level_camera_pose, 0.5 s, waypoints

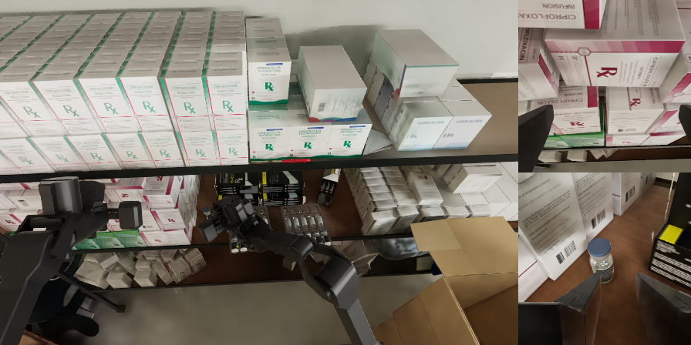R -141 786 496, -57 52 63, 77 9 63, 23. L -361 564 375, -2 65 76, 100 1 2, 86. Camera 853, 0 75 66, 100 0 0
R465696374443552563577509563023 L410641344498565576600501502086

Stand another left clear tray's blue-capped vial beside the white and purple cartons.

R483696366470589535591515538024
